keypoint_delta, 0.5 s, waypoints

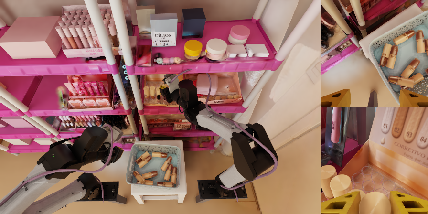R 9 621 526, -54 26 80, 81 -9 58, 27. L -201 665 239, 33 82 47, 82 -1 -57, 44. Camera 742, -2 84 55, 100 2 0

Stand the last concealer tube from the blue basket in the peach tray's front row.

R502501502509506504486510489 L501500500502501498495500503
